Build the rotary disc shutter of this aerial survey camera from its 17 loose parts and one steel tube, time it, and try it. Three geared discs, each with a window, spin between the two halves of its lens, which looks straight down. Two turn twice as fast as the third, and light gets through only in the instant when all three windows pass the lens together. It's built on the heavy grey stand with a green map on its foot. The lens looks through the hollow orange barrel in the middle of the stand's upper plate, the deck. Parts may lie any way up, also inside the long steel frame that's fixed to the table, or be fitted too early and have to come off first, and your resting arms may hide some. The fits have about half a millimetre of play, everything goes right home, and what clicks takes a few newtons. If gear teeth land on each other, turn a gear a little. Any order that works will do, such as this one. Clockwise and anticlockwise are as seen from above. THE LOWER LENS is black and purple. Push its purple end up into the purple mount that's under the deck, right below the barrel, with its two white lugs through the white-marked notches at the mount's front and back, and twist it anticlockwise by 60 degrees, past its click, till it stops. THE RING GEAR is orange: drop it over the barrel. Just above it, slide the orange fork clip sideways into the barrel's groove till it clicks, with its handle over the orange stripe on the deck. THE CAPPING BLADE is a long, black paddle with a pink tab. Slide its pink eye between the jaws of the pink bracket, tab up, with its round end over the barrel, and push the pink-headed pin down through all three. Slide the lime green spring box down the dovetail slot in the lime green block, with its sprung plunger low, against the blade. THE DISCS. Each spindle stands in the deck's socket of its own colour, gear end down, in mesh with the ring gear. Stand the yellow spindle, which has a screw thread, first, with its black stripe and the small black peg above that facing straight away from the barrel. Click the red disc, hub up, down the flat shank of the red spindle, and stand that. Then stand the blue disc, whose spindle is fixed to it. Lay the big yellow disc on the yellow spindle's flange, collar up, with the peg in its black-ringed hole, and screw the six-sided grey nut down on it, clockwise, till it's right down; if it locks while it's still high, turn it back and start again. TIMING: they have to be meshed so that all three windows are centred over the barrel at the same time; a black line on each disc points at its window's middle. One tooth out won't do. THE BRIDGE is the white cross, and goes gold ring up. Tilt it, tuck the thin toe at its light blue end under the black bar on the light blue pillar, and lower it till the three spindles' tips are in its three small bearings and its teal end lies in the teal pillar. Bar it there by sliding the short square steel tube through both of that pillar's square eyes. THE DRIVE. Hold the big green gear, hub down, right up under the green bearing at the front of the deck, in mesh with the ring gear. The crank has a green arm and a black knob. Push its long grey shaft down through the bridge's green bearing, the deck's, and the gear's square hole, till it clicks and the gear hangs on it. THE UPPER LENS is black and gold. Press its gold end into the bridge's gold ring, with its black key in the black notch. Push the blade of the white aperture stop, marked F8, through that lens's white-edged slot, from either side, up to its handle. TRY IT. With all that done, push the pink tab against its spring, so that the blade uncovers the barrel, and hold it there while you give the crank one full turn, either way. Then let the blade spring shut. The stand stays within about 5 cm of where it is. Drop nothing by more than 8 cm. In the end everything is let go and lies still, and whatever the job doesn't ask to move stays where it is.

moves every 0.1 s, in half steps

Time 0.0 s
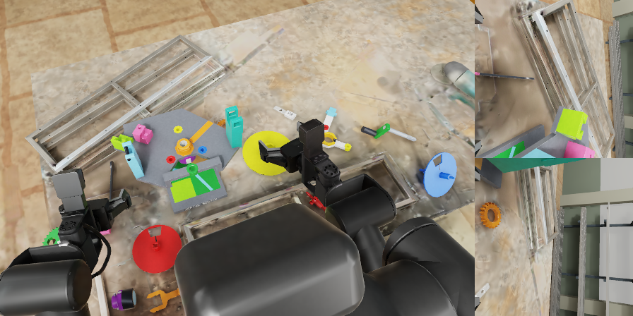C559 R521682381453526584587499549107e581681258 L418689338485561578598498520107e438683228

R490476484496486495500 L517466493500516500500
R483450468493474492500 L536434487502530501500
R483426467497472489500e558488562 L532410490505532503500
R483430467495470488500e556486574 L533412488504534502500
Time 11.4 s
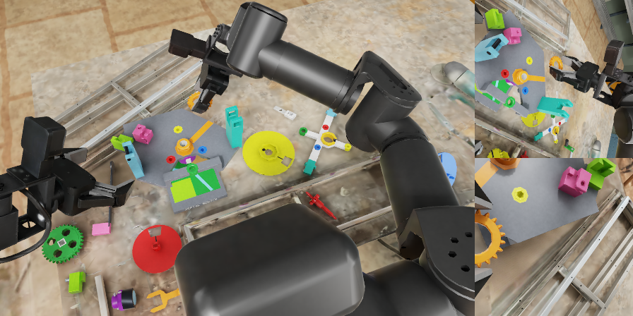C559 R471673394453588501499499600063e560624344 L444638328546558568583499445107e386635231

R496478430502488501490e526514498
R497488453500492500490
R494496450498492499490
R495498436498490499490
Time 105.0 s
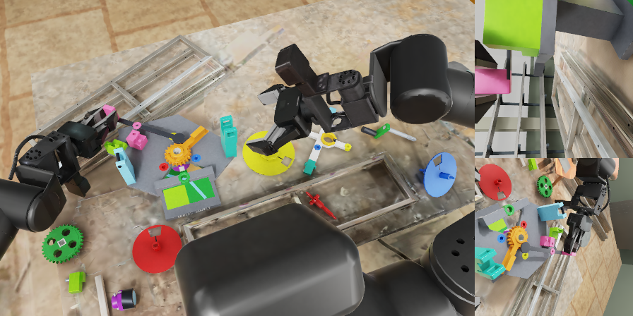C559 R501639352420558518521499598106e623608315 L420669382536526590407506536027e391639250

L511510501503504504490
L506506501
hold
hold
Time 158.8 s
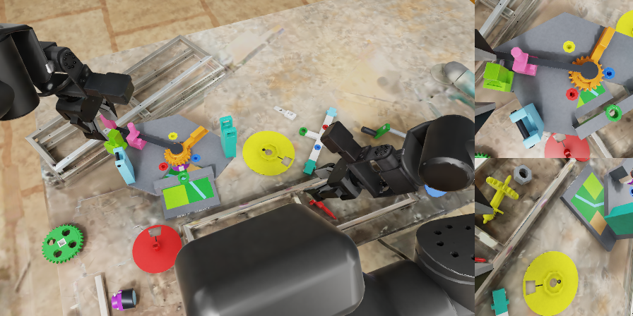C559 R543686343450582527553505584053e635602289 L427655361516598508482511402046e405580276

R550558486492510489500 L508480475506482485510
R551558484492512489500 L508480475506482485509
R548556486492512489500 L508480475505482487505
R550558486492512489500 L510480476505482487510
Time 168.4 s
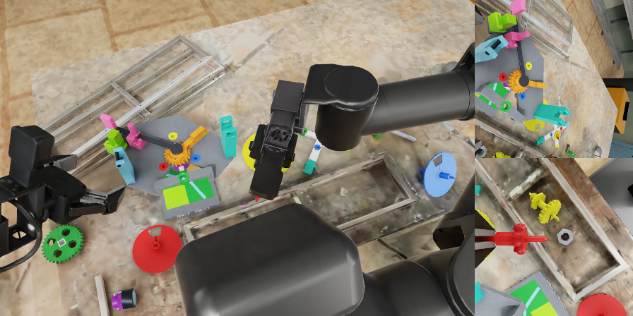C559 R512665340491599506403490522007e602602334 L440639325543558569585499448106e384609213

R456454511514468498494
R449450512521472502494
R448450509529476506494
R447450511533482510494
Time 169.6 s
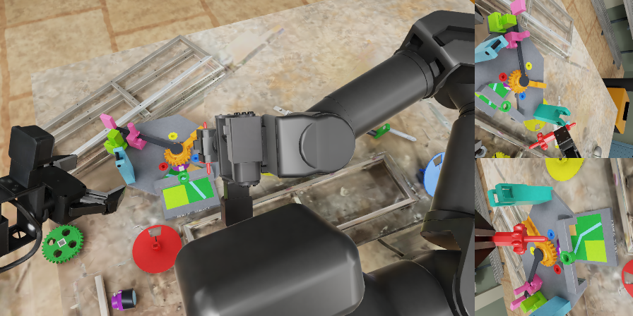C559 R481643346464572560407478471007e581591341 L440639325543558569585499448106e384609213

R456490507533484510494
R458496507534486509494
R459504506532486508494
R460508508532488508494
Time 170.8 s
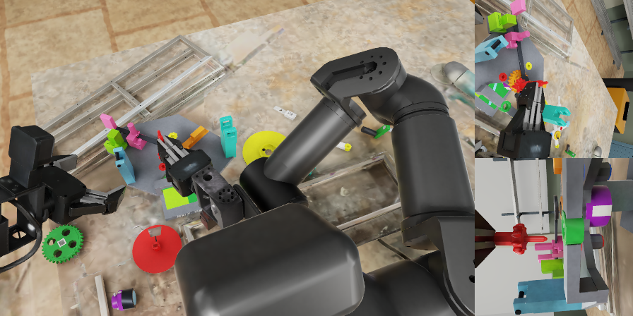C559 R457655351435513575424495435007e558609345 L440639325543558569585499448106e384609213

R486526506512496504494
R488526505510496503494e494536499
R490520506508496502494e498532499
R493516505505498503494
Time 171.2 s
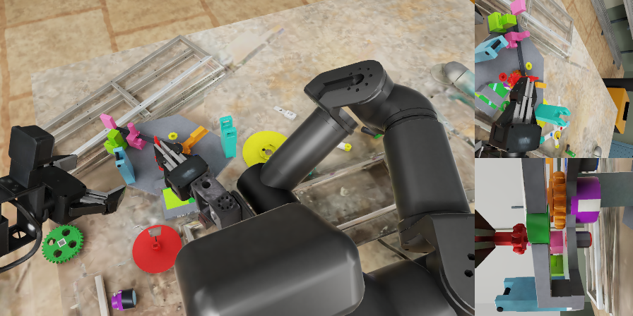C559 R455659352432506573427498432007e557615345 L440639325543558569585499448106e384609213

R495512506507500504494
R493512505505498503494
R493512505505498503494
R494510503505498503494
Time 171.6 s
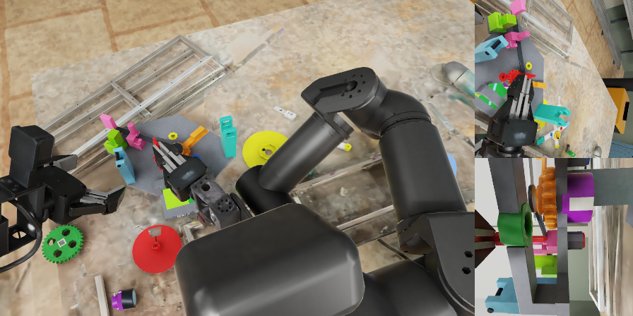C559 R454662353431502572428500431007e556618345 L440639325543558569585499448106e384609213

R496508503
hold
R497496501
R497496501
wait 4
R501500498
R500502496
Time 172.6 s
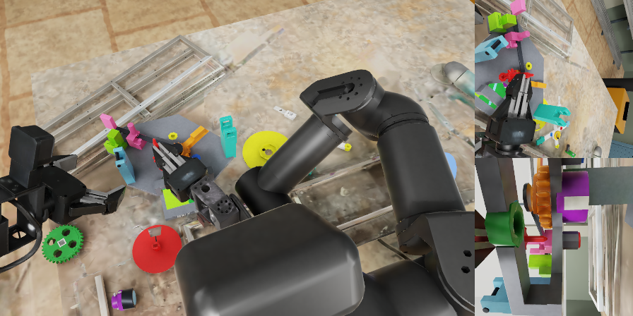C559 R453663353431501572428500431007e555619345 L440639325543558569585499448106e384609213

R501504494501502498494
R501506494
R500508496
R501512498
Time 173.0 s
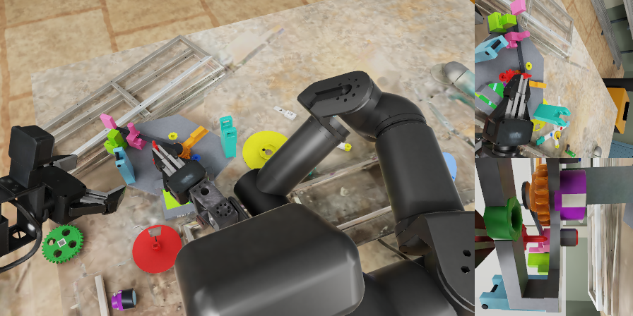C559 R453663352431501573427500431007e555620344 L440639325543558569585499448106e384609213

R502514501e508520497
R502514501e510522498
R504514502
R502514501
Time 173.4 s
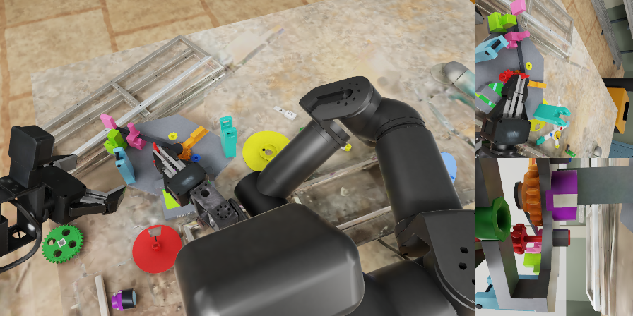C559 R453665352431501573427500431007e555622344 L440639325543558569585499448106e384609213

R500512500
R500510500
R501508498
R501508498
R501508498
R501508498
R501508498
R501508498
R501508498
R501508498
R501508498
R501508498
R501508498
R501502498502502501494
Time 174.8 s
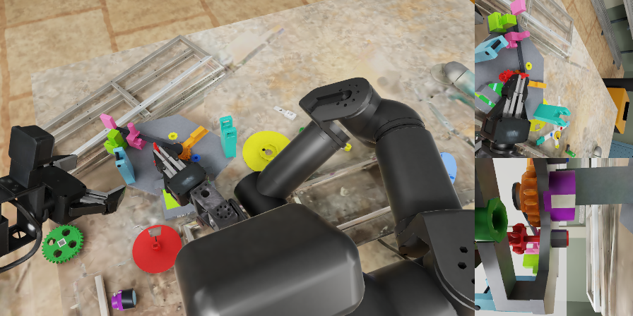C559 R453666352432501573427500432006e555623344 L440639325543558569585499448106e384609213

R501496498
R502498496
R503500495
R499502497500516500494
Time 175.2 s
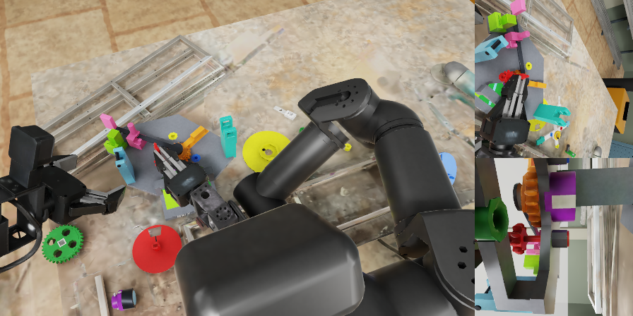C559 R454665352434499575425500434007e555624344 L440639325543558569585499448106e384609213

R495504497500530500494e471542487
R494506499500504500494e510532494
R499506502498476499494
R505506503498466499494
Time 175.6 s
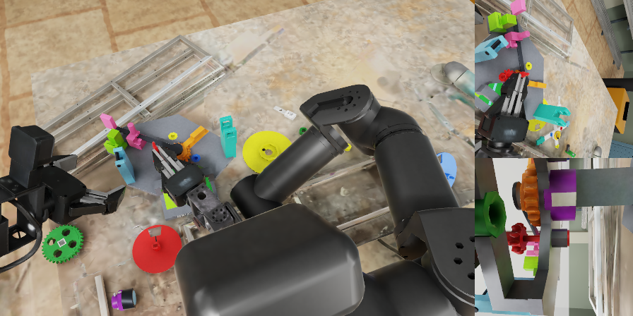C559 R453665352434499575424500434007e556627343 L440639325543558569585499448106e384609213

R510506498500468500494
R509506496501496498494
R505506494499524497494
R498512495499518497494
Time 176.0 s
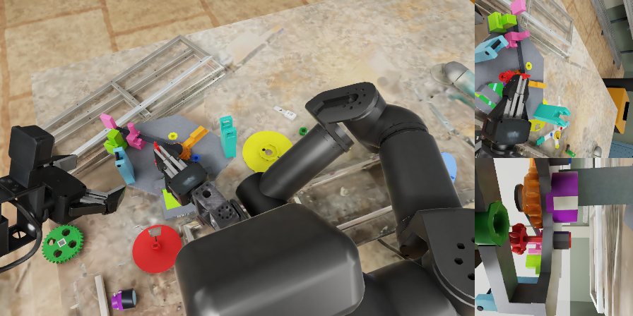C559 R454665352432498573427500432007e558626343 L440639325543558569585499448106e384609213

R496516498
R500514500
R501508498
R501504498
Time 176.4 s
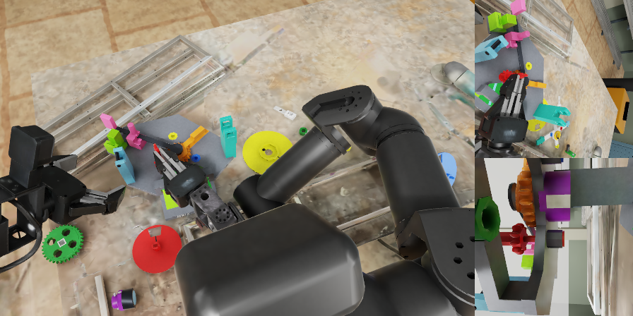C559 R453667352433499574426501433007e557628343 L440639325543558569585499448106e384609213

R501504498
R501504498
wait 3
R501508498501500503494
R501514498
R503512499501502503494
R500508500502508501494
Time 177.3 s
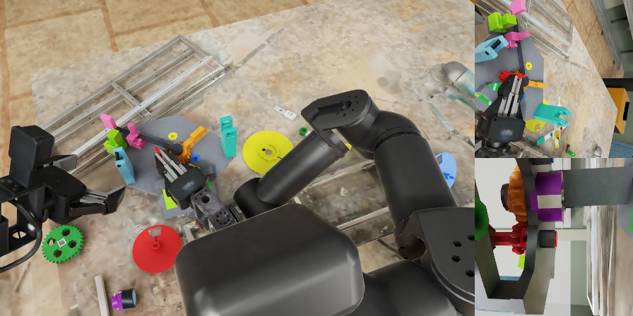C559 R454669352434497575425501434007e556630342 L440639325543558569585499448106e384609213

R500508500500512500494
R498508499500514500494
R498508499499514502494e495534488
R498504499499508502494e505528491
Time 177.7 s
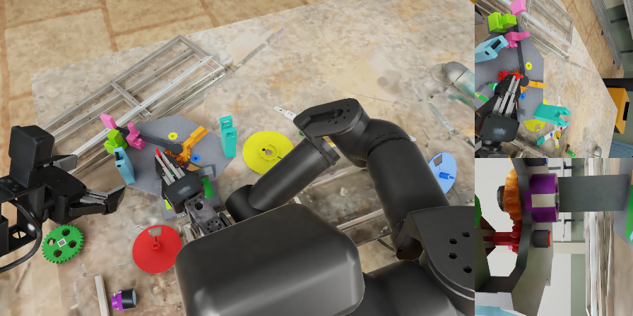C559 R454670352441497581419500441007e554634341 L440639325543558569585499448106e384609213

hold
hold
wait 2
R500502500500498500516
R500502500500498500516
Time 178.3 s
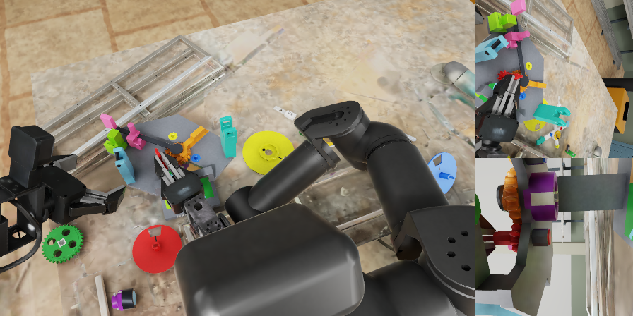C559 R453671352441497580420500441013e554635340 L440639325543558569585499448106e384609213

R502502501500500500512
hold
hold
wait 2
R513500484
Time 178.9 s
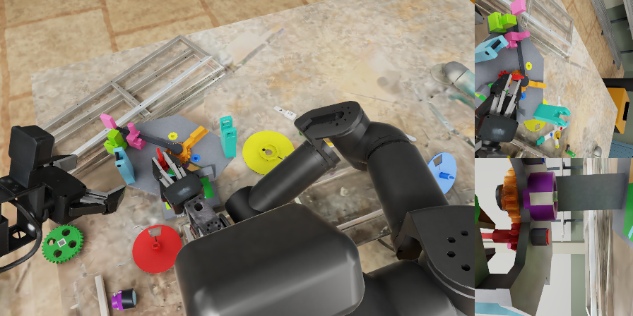C559 R454671351441497581419500441020e555636340 L440639325543558569585499448106e384609213

R527500465
R529500452
R529500452e532532490
R548478469486502502507e565520496
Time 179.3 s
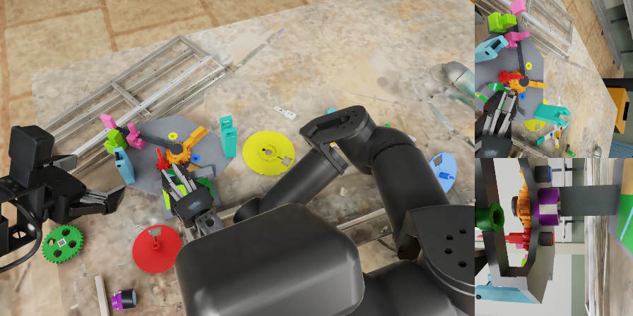C559 R461671343441499581419500441021e560638340 L440639325543558569585499448106e384609213

R571456485470506505507
R566452494468506510509
R556468495466504509506
R549484496464506508507e572502488
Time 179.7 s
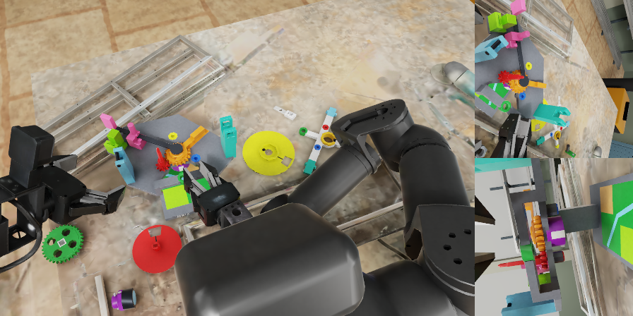C559 R475665342445517582417482448031e574635340 L440639325543558569585499448106e384609213

R544488498466506509500e570510482
R543500500463506510506
R540502501463506510500
R536506501464506508505
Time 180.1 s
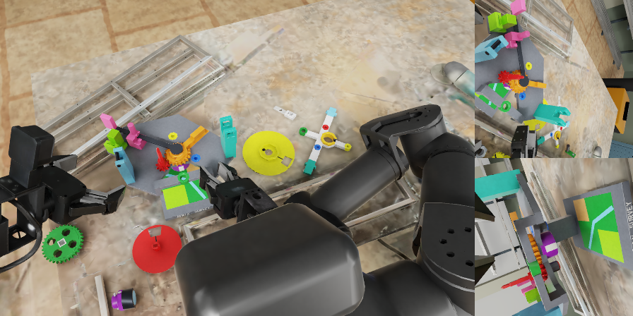C559 R484666342448536577416465459038e587636336 L440639325543558569585499448106e384609213

R534508500464506508500
R535512502464506508505
R533514501466508509500e553492476
R533514501466508509505e551492475
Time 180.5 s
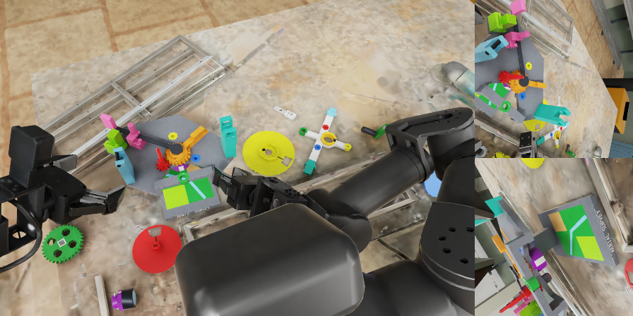C559 R491671342449553568416451475043e597633333 L440639325543558569585499448106e384609213

R531518500464506508500
R532516503466508509505
R530516502466508509500
R529516504466506509505
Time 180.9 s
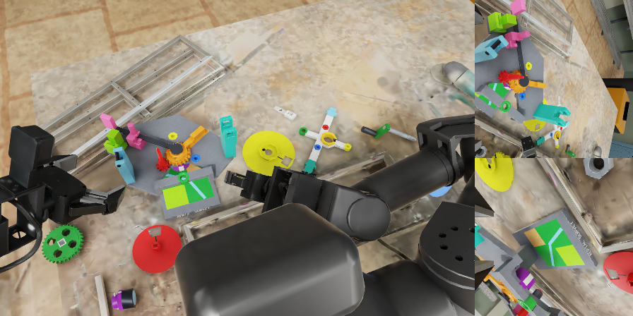C559 R498677341449568553418442495048e608629327 L440639325543558569585499448106e384609213

R529514506469506508500
R529514506469508508505
R529516506467508508500
R529518506467506508500
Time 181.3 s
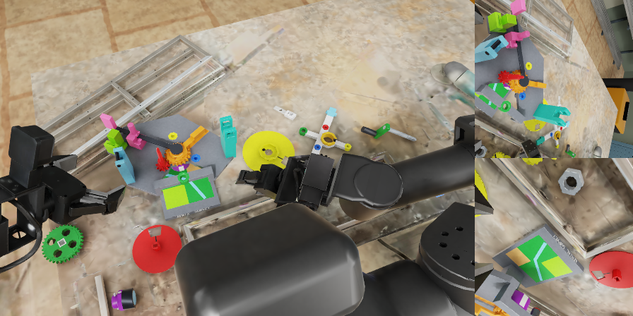C559 R504683340448578535421440516053e617623321 L440639325543558569585499448106e384609213

R528518510469508508500
R528518510469508508505
R528520510469508508505
R528520510469508508505
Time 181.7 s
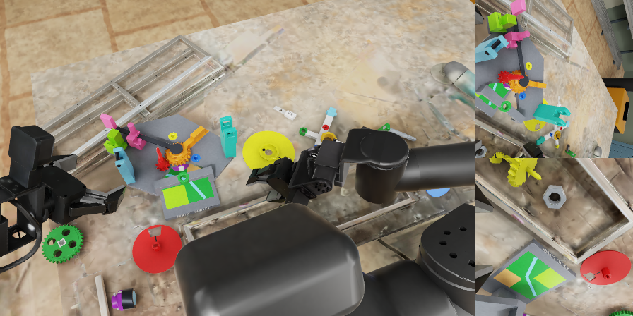C559 R510688340445581517426442535058e623619315 L440639325543558569585499448106e384609213

R529522508467508508500
R529524508467508508500
R530524507467508508500
R531524505465508507500
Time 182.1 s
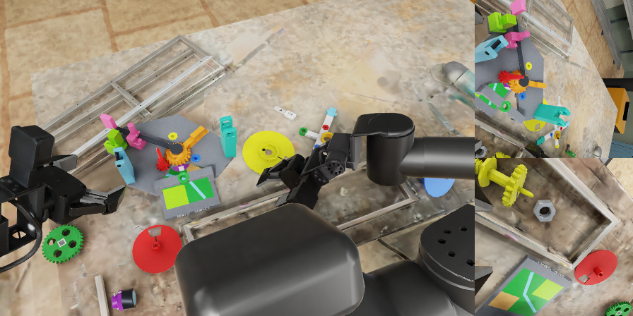C559 R516693339440580498432450553059e625617312 L440639325543558569585499448106e384609213

R531526505465508507500
R532528503466508505500
R531528500466508505500
R530526498465506507500
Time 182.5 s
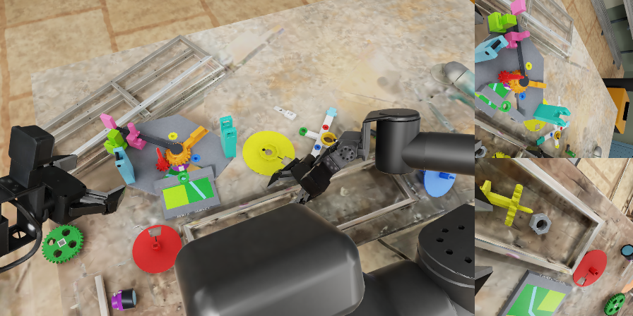C559 R523697339436574481437464569059e624619312 L440639325543558569585499448106e384609213

R530528498465506507500
R530528498463508506500
R530526498463508506500
R518516500480504503500
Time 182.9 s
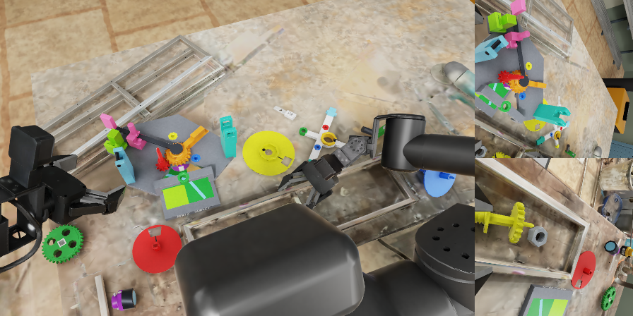C559 R529702338432565466442480579059e623622314 L440639325543558569585499448106e384609213

R516514499483504502500
R516512495478504507500
R520518497479504505500e493526501
R511510497488502501500
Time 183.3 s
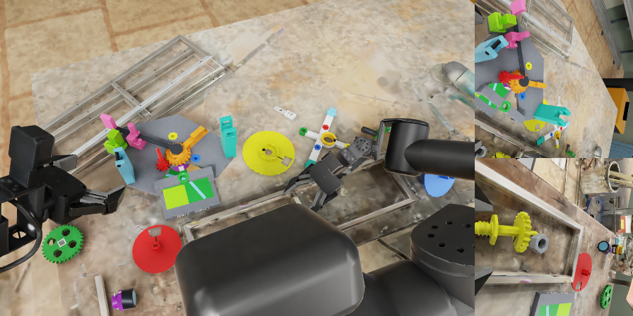C559 R533705337429558459444489582059e621625315 L440639325543558569585499448106e384609213

R504506500490502502500
R507504499487502502500
R510508498487502502500
R510508498487502502500
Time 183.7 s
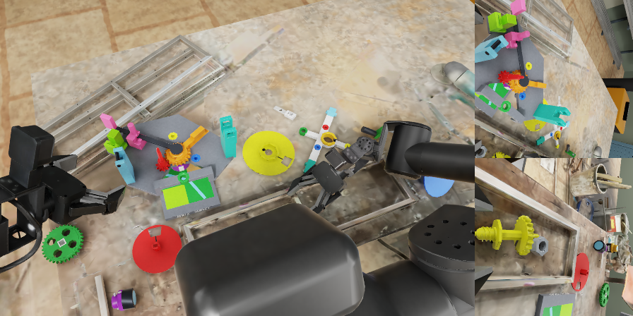C559 R535706337428553456446496584059e621627315 L440639325543558569585499448106e384609213

R508508497487502504500
R505506498491502504500
R503504499
hold
